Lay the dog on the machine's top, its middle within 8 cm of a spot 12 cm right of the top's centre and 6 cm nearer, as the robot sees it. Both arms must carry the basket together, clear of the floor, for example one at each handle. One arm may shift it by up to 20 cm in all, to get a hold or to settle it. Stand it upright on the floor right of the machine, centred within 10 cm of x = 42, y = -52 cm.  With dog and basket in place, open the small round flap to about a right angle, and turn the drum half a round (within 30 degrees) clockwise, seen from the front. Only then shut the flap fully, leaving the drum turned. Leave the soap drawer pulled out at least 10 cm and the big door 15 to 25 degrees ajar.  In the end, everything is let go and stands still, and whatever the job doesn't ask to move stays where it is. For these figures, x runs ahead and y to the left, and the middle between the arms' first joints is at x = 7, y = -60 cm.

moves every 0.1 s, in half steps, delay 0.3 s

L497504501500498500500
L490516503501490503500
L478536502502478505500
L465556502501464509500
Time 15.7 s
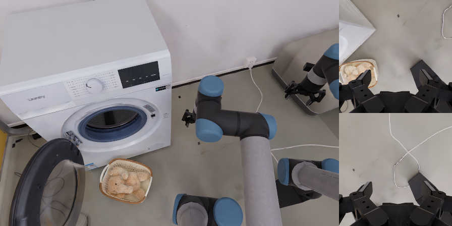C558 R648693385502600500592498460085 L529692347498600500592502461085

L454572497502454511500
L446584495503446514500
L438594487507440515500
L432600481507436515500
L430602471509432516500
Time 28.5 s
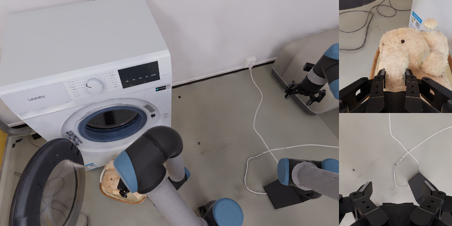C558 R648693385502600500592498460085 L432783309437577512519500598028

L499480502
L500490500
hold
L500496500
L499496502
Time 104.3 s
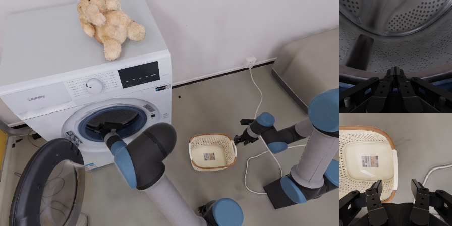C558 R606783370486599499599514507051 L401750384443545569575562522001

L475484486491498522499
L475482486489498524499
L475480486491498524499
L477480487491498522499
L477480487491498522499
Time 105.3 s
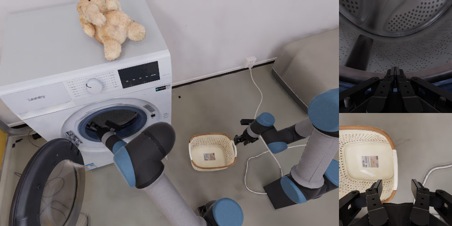C558 R606783370486599499599514507051 L393740381430530565548587513001

L483474489491498522499
L483474489492498521499
L485480490494498517499
L486482491497498514499
L489490489497498507499
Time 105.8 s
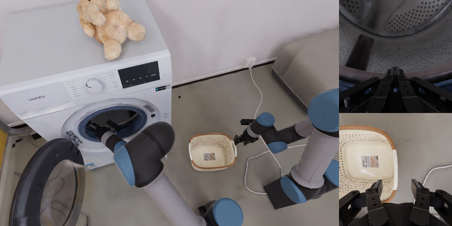C558 R606783370486599499599514507051 L390735380425521563532594508001

L491496490
L494498493
L495496496
L495496496
L497496497
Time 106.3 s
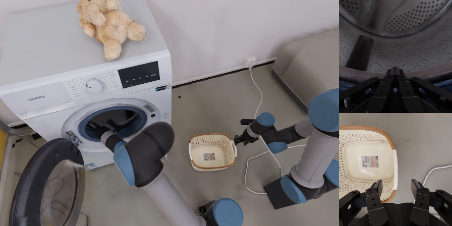C558 R606783370486599499599514507051 L390732380424517563526597505001

L498496499
L498496499
L499494502
L501494503
L501494503
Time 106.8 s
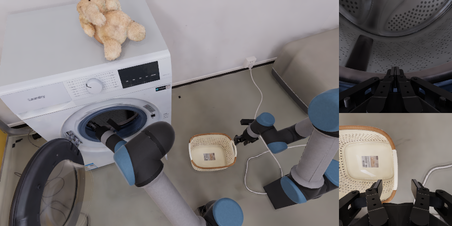C558 R606783370486599499599514507051 L390732380424517562526597505001

L503492503
L502492505
L502492505
L502492505
L502492505
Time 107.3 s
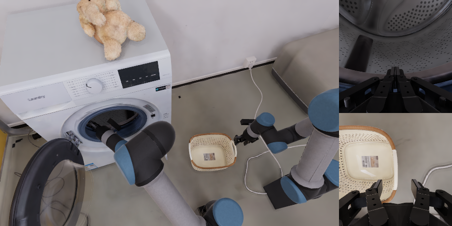C558 R606783370486599499599514507051 L390732381423517562526597505001

L500492504
L499492502
L499492502
L500492500
L500490500
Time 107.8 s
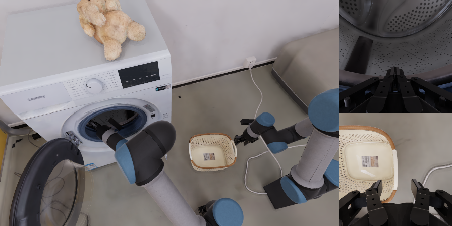C558 R606783370486599499599514507051 L391732382423517562526597505001

L498492499
L498496499
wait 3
L501502503503500499499
L506508507505502491499
L514516514512506481499
L522526521516510470499
L531534527519512460499
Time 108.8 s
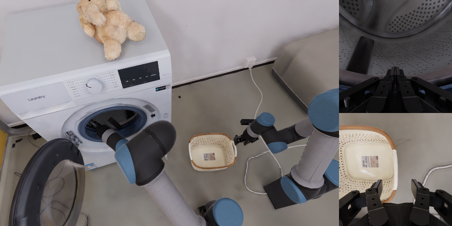C558 R606783370486599499599514507051 L391731382424517562526596506001

L538540529522512453499
L546544530524510443499
L553546529525510435499
L561548525524508430499
L566548523524506426499
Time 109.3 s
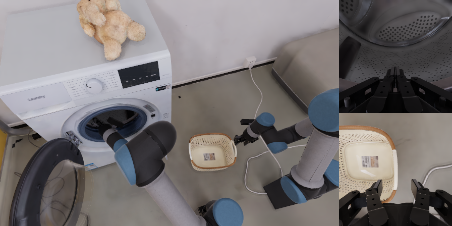C558 R606783370486599499599514507051 L398739388437529572556581517001

L569546520521504422499
L571540516519502422499
L571536510516500425499
L569530505512498428499
L563526503508496433499
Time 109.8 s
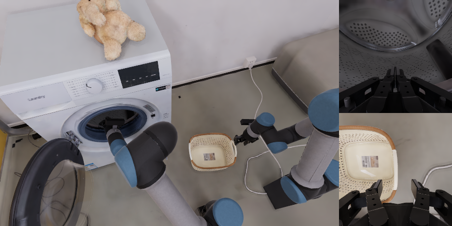C558 R606783370486599499599514507051 L411749393460544580589538524001

L556518500506496440499
L546514498504496450499
L536508496502498462499
L520506497500498477499
L510502497500498489499
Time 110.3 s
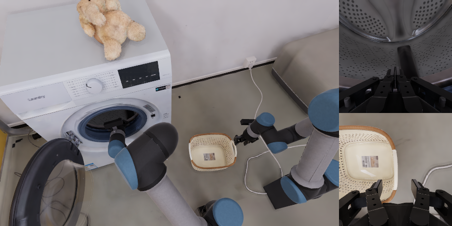C558 R606783370486599499599514507051 L426755395484552584595486527001

hold
hold
hold
hold
L501502498
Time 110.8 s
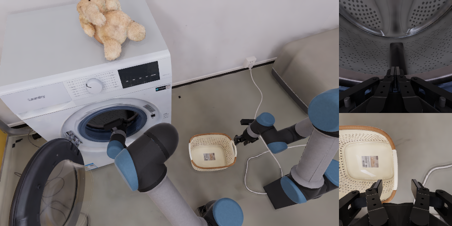C558 R606783370486599499599514507051 L430756395491553584592472528001

L501504498
L501506496
L501506496
L501508496
L501508496
L501510496
L504510495
L503512497
